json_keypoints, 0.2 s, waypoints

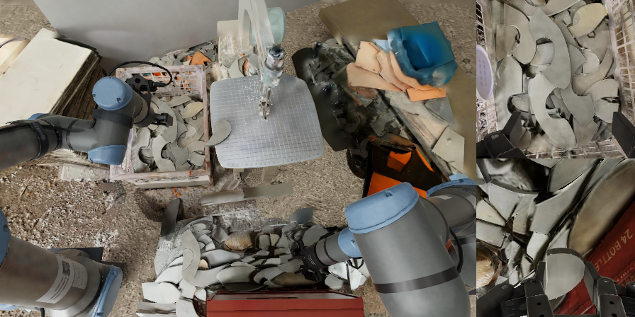R 15 -136 137, -17 37 -91, -90 -43 0, 39. L 462 332 361, 30 -2 -95, -8 -100 0, 84. Camera 1 81 1151, 39 -3 -92, -3 -100 2
{"right": {"points": [35.6, -180.3, 246.9, 42.0, -123.6, 137.3, -11.6, -149.0, 137.1]}, "left": {"points": [426.3, 335.1, 475.8, 458.2, 280.1, 361.4, 466.5, 384.1, 361.3]}}

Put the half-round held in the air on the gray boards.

{"right": {"points": [41.6, -172.2, 304.2, 30.6, -125.9, 193.6, 12.1, -134.5, 193.7]}, "left": {"points": [365.5, 341.6, 497.7, 391.9, 285.8, 384.1, 412.1, 380.1, 383.3]}}
